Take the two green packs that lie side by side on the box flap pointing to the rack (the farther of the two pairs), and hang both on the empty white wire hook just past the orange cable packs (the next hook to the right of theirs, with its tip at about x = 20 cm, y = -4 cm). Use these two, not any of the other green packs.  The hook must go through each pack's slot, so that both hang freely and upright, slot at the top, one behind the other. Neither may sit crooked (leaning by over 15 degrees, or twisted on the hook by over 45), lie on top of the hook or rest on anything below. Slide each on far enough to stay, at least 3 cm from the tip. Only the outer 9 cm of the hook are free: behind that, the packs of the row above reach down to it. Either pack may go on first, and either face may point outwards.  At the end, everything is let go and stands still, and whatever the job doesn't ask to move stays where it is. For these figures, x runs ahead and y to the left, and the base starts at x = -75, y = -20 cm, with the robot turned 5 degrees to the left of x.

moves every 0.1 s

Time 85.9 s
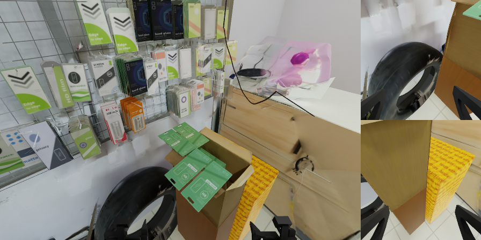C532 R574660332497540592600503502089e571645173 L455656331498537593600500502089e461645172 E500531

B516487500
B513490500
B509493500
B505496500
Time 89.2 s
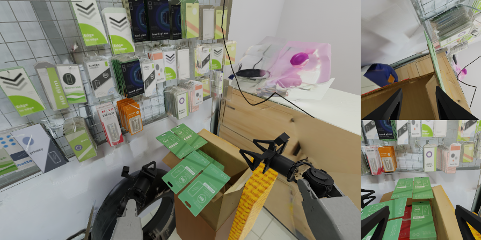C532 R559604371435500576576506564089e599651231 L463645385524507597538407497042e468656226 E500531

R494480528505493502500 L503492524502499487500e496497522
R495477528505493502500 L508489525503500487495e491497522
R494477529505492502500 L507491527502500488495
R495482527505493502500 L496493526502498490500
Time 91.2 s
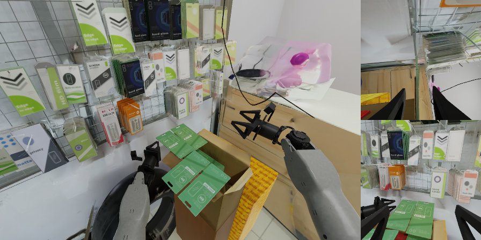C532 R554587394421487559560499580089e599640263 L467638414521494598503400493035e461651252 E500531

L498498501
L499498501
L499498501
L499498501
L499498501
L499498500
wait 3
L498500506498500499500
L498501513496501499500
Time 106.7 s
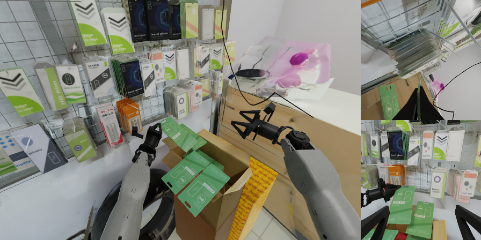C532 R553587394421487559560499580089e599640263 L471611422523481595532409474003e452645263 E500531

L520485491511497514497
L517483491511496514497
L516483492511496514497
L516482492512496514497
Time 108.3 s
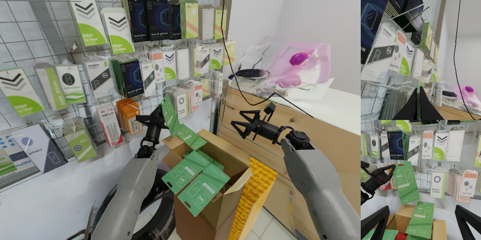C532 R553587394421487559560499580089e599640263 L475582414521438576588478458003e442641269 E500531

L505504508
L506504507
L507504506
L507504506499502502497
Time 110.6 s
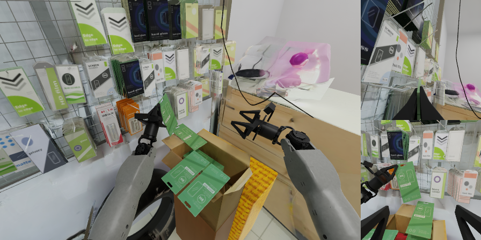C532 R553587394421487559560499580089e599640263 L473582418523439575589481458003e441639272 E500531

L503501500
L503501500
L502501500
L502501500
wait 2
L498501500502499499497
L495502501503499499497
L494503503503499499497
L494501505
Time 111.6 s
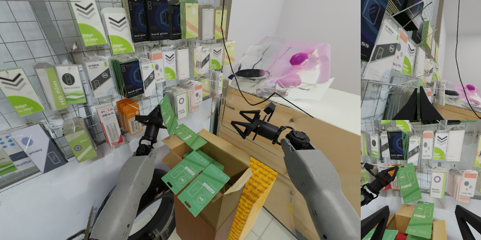C532 R553587394421487559560499580089e599640263 L473584419523437574588481457003e442638273 E500531

L493499506
L492497506
L491498507
L491499507
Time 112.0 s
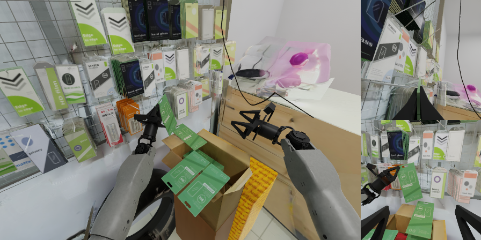C532 R553587394421487559560499580089e599640263 L471584421523437574588482457003e442637275 E500531

L491502507
L490504507501499500497
L486505510501499502497
L481505513500498504497
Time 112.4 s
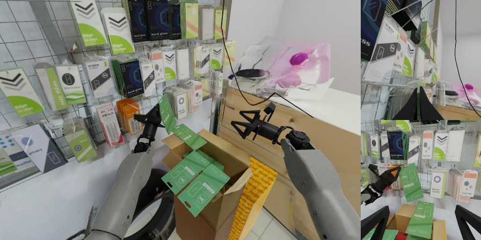C532 R553587394421487559560499580089e599640263 L471586423526435572588485455003e442635277 E500531

L483503511499497502497
L485499508500498503497
L489499507500499503497
L490497507501499503497
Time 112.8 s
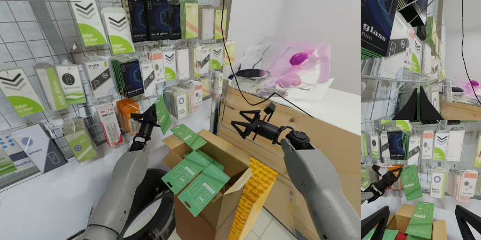C532 R553587394421487559560499580089e599640263 L466587427526438574589486457003e440633279 E500531

L492497504
L492497504501499502497
L493498504
L491497505501499503497
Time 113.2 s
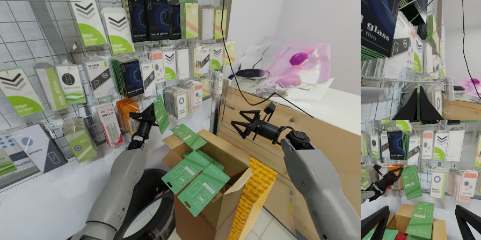C532 R553587394421487559560499580089e599640263 L464587429528438574590489457003e439632280 E500531

L491498505501499503497
L491497504
L494497502
L497497500
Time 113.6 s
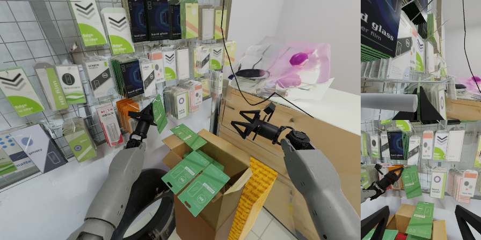C532 R553587394421487559560499580089e599640263 L462588430529439574590491457003e438631282 E500531

L497497500
L497497500
L498498500
L498497500
L498497500
L498497500
L498497500
L498497500
L498498499
L498499500
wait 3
L501502498
L503504496
L511506489500500499497
L518505482500501497497
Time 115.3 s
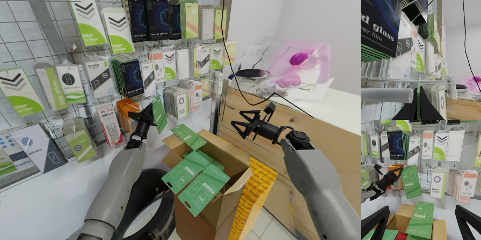C532 R553587394421487559560499580089e599640263 L462588429528438574591491459003e438632280 E500531

L525505476500502496497
L526504476500501496497
L521504483500501497497
L518504486499501497497
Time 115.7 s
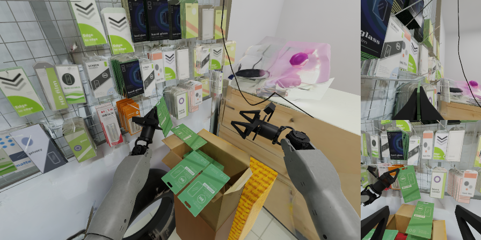C532 R553587394421487559560499580089e599640263 L469588421525436573590487458003e440637274 E500531

L515503488499501496497
L517502487499501497497
L514506491499501498497
L509500494499501498497
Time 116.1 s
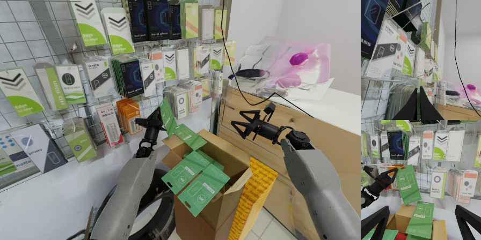C532 R553587394421487559560499580089e599640263 L473586418523435572589484457003e442639272 E500531

L505493497498501497497
L504491499
L502494501
L500499502
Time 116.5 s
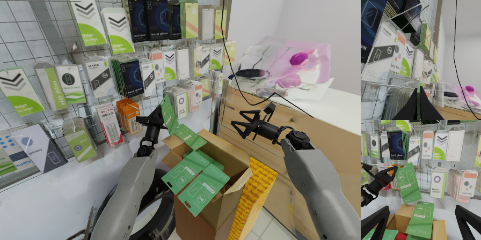C532 R553587394421487559560499580089e599640263 L474583417523435573588482457003e442639272 E500531

hold
L502502501
L503504501
L502503500
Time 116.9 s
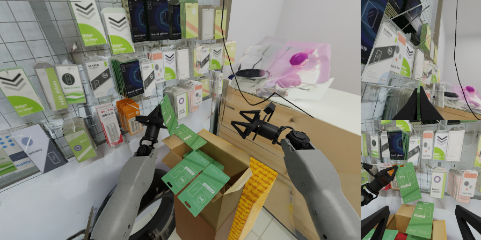C532 R553587394421487559560499580089e599640263 L474583417522436573588482457003e442639272 E500531

L502502500
L502502500
L502502500
L502502500
L502502500
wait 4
L497499501
L494499503
L493498504
L494498503
L494496503
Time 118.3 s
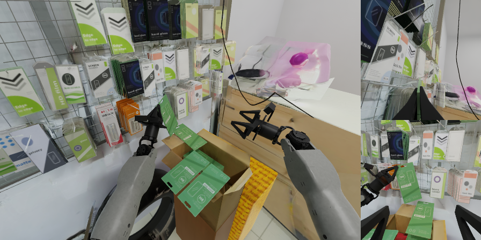C532 R553587394421487559560499580089e599640263 L473583418521436574588480457003e442639273 E500531

L494497503
L494497502
L496497501
L498498500
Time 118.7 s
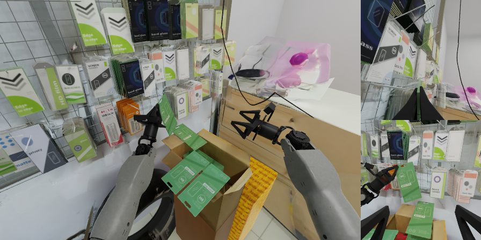C532 R553587394421487559560499580089e599640263 L472583419521436574588480457003e442638273 E500531

L498498500
L498498500
L499498500
L499498501
L499498500
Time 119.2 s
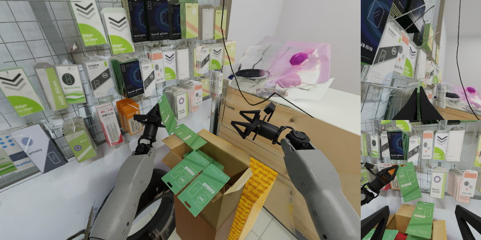C532 R553587394421487559560499580089e599640263 L471583419522436573588481457003e442638273 E500531

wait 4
L498500501
L496500501
L494499504
L493499506
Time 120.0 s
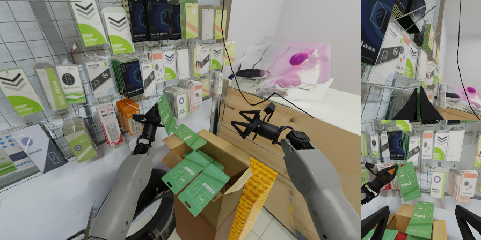C532 R553587394421487559560499580089e599640263 L470583420522436573588481457003e441638273 E500531

L493500507
L493499507
L493503507
L492505507501500501497
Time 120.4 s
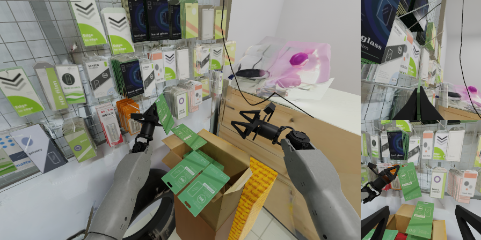C532 R553587394421487559560499580089e599640263 L468584423523436574588481457003e441636276 E500531

L490504509501499503497
L487502512501499505497
L491499508501499503497
L491499507501499503497
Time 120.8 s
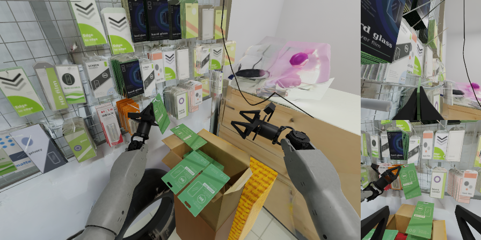C532 R553587394421487559560499580089e599640263 L463585426525437573589485457003e439633279 E500531

L494501507501499503497
L493500508501499504497
L495498505
L496497503
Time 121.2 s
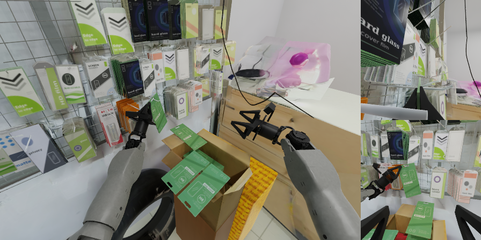C532 R553587394421487559560499580089e599640263 L460585429526437573590488458003e438632281 E500531

L497499504501500502497
L496500505501500503497
L494499505501499503497
L495497504
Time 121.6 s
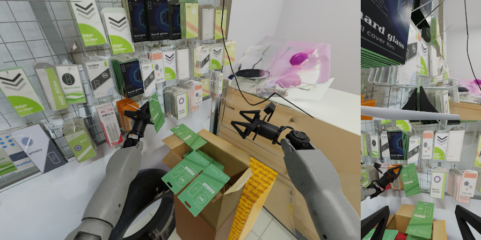C532 R553587394421487559560499580089e599640263 L458585430527437573591491458003e437630282 E500531

L498498502
hold
hold
hold
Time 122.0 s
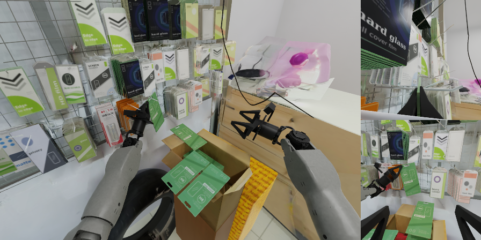C532 R553587394421487559560499580089e599640263 L458585431527437573591491459003e437630283 E500531

L501500500500500500514
L501500500500500500512
L501499500500500500511
hold
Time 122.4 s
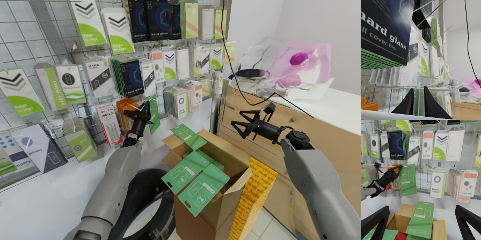C532 R553587394421487559560499580089e599640263 L457585431527437573591491459014e437630283 E500531

hold
hold
hold
L499503497
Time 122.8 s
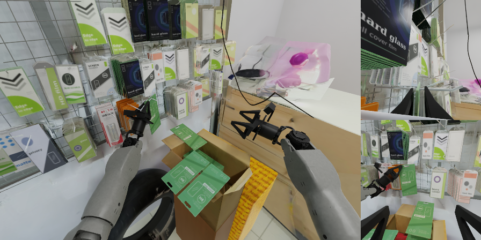C532 R553587394421487559560499580089e599640263 L458585431527437573591491459014e437630282 E500531

L498505494
L495513488
L493521482
L499529478498500499507
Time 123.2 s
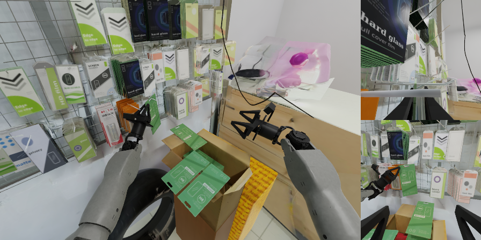C532 R553587394421487559560499580089e599640263 L458588426528437572590492458016e436633278 E500531

L507531477496500498507
L519528479495501496508
L527525482494502495500
L528522485493502495500
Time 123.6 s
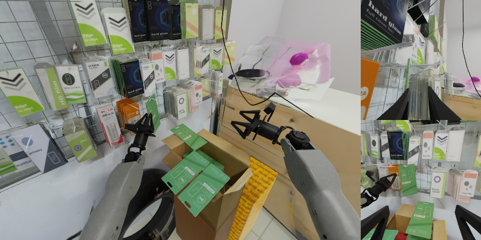C532 R553587394421487559560499580089e599640263 L462597419525440576590485459024e436639269 E500531

L532522486490503494500
L531523486487503494500
L525520489485503493500
L520516492483504493500e511511482
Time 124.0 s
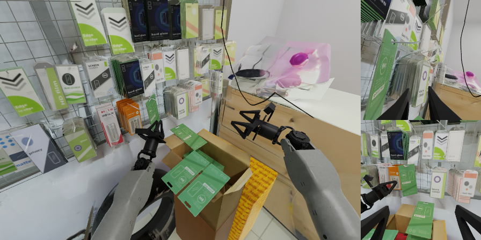C532 R553587394421487559560499580089e599640263 L473604415524453585586471459024e440644263 E500531

L516512494482504493500
L516510494482504493500
L515511494482504494506
L515511494483504494506
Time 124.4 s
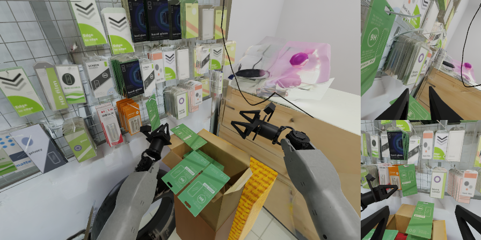C532 R553587394421487559560499580089e599640263 L480609413526474593581454464028e442646259 E500531

L515511494483504493505
L516511495482504493500
L517511494482504494500
L517510494483504494500
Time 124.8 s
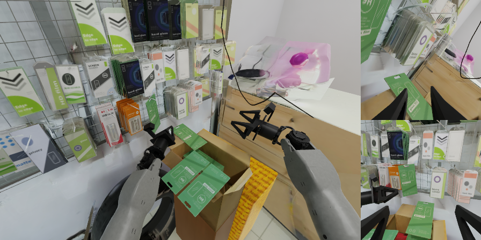C532 R553587394421487559560499580089e599640263 L485613412530495595575439474030e446647258 E500531

L516510494483504493500
L516511495482505493500
L517509495482505493500
L517508495483504493500e528499506
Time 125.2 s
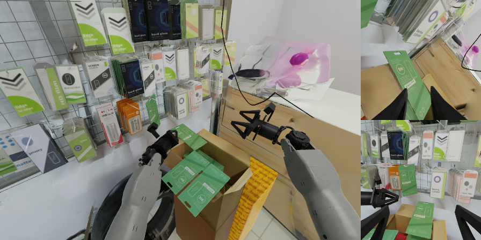C532 R553587394421487559560499580089e599640263 L490619410535517592568428488030e452647259 E500531

L518504496484504493505e530497508
L521505495483504493505
L520506495483505493500
L521505495483505493500
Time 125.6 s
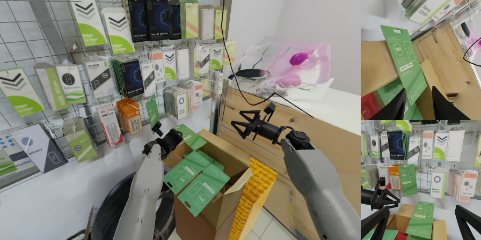C532 R553587394421487559560499580089e599640263 L496621407542536583562421503035e462646263 E500531

L518506497483504493500e505491516
L519508497483504493500e498491517
L513514500484505495500
L505520504484502496500
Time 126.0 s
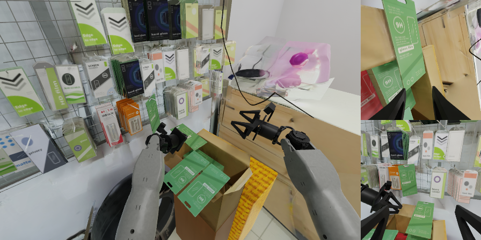C532 R553587394421487559560499580089e599640263 L501626407549550571555419519035e464642269 E500531

L507514503489502496500e490493512
L512510502493503496500e480495510
L505512503494502498500
L492513507493499499500
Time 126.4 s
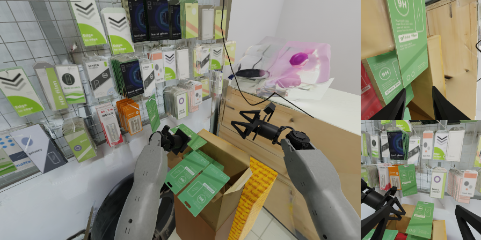C532 R553587394421487559560499580089e599640263 L506631407555556563552419526035e462640273 E500531

L497512504494500499500e480495508
L504508502496501498500e475495508
L499507502497501500500
L492507504497499500500
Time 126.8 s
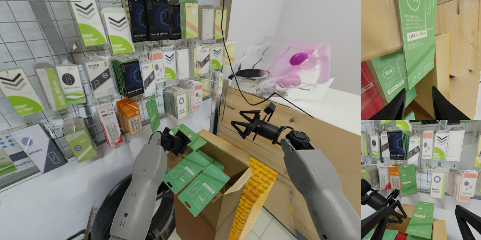C532 R553587394421487559560499580089e599640263 L507634408556558559551420531035e456638275 E500531

L497507503496500499500e484495506
L502508501496501499500e481494507
L496505502
L494502502
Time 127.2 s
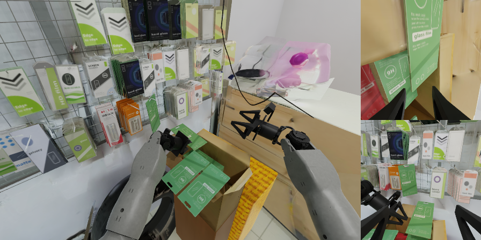C532 R553587394421487559560499580089e599640263 L508637408557560556551421533035e452637277 E500531

L498501501
hold
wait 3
L499503503499499499500
L498507507499498499500
